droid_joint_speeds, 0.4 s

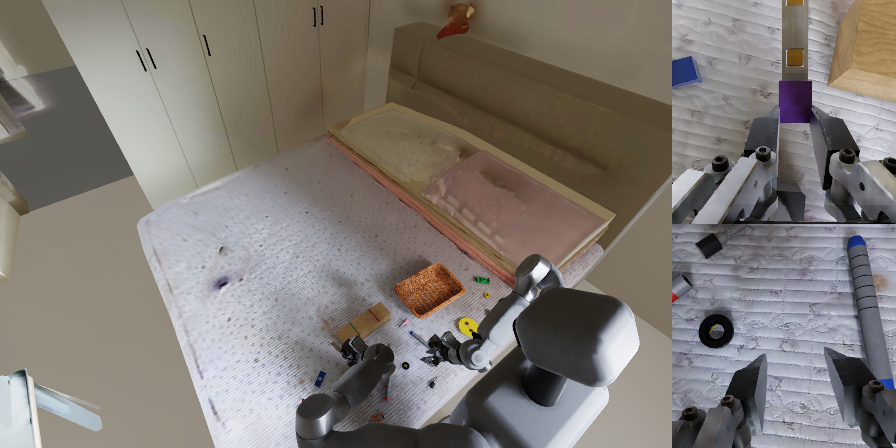R joints -2 41 -92 120 97 10 60, 320 -136 55, 48 9 -87, 18 -98 0, 41. L joints -10 -53 82 -102 -123 -12 -60, 493 137 92, 51 4 -86, 21 -98 7, 20. Camera 41 520 1495, 56 -40 -73, -58 -81 0

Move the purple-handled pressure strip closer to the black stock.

[0.00, 0.00, 0.00, 0.00, 0.00, 0.00, 0.00, 0.52, 0.18, -0.25, -0.22, 0.07, -0.16, -0.16, -0.33, 1.00]
